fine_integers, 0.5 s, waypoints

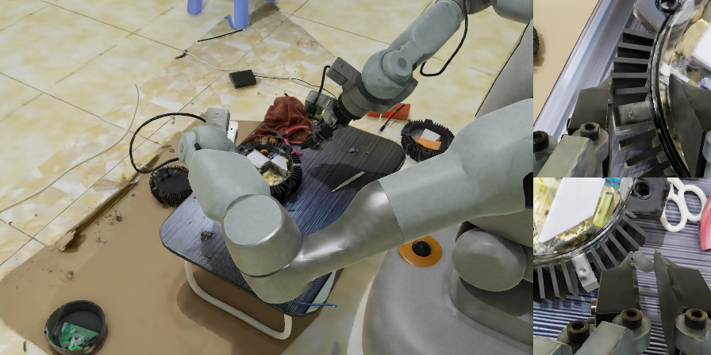R 445 -74 91, 54 7 -84, 12 -99 -1, 10. L 580 31 53, 24 -62 -74, -93 -37 1, 26. Camera 45 788 938, 35 -61 -71, -86 -51 1
44451,-7390,9081,-29725,-1777,-8707,972,58045,3130,5279,21561,-14641,8212,2638

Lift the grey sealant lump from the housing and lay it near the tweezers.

40394,-13786,2785,-29763,-1735,-8627,278,58762,1054,5241,19023,-17118,7233,0
